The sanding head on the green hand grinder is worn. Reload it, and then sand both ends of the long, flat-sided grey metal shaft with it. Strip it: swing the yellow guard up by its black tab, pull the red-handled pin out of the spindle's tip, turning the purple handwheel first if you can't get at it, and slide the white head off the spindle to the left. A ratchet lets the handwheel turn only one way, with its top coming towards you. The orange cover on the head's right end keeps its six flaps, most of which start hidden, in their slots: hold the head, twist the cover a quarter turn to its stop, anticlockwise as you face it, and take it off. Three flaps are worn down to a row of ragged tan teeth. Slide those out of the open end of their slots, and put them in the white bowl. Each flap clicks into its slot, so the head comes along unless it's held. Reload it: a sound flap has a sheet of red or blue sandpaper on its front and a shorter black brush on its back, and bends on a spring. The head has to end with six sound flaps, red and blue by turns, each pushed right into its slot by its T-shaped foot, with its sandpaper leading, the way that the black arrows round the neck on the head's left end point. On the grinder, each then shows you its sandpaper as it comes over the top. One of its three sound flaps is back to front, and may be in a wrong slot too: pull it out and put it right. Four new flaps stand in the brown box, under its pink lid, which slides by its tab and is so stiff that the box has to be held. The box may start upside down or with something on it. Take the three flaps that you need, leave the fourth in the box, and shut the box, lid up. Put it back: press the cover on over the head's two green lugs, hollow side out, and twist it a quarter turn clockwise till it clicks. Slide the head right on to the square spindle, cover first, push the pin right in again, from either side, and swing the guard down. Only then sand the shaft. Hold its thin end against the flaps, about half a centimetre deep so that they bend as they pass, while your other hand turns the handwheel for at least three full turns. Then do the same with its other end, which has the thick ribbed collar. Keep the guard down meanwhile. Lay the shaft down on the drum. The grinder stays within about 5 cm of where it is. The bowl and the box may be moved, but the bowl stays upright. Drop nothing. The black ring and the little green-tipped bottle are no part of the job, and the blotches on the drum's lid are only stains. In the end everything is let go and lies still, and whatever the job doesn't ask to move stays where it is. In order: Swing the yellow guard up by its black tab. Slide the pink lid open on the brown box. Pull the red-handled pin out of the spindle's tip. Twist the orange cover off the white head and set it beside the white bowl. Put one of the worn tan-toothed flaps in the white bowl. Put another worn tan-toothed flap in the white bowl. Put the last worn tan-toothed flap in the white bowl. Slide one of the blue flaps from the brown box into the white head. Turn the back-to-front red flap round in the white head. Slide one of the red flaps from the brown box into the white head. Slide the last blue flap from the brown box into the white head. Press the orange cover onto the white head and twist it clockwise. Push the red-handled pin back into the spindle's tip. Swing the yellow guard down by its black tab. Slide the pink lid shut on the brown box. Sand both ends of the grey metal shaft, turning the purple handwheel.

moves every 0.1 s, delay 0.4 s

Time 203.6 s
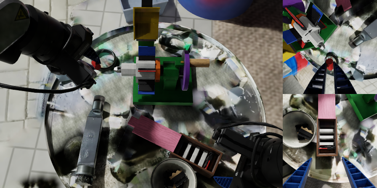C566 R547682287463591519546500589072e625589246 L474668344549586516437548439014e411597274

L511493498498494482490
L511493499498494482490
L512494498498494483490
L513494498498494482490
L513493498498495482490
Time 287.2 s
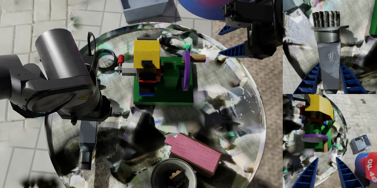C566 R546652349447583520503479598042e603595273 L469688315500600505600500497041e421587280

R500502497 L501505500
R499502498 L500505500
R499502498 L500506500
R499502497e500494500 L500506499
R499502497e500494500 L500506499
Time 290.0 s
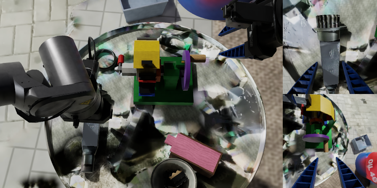C566 R546653348447583519502479598042e603593273 L469692316500600506600500497056e420593280

L500490498499502500500
L499490498499503500500
L499489497500504501500
L500487497500505501500
L500491497499504500500
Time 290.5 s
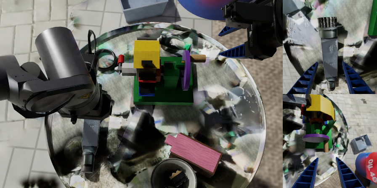C566 R546653348447583519502479598042e603593273 L469686316500600506600500495056e419589279

L499490498499503500500
L498489498499504501500
L500487499500505501500
L500492498500504500500
L499498497e502492499
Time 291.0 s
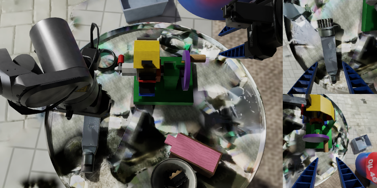C566 R546653348447583519502479598042e603593273 L469680315500600506599500489056e418586278

L499502497e503494500
L498502497
L499503497
L498503497
L498503497
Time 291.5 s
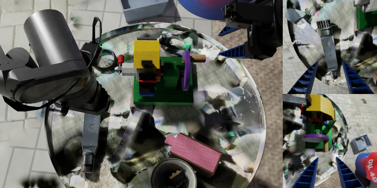C566 R546653348447583519502479598042e603593273 L469675316501600506599500483056e418583277

L499503497
L499503497
L498503497
L499503497
L499503497
L499503497
L499503497
L499503497
L499502498
L499501498
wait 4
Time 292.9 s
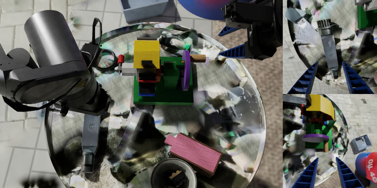C566 R546653348447583519502479598042e603593273 L469675315501600506598501483056e418582277

hold
hold
hold
hold
hold
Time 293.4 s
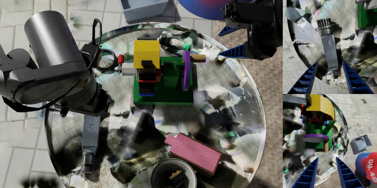C566 R546653348447583519502479598042e603593273 L469676315500600506598501483056e418582277

done
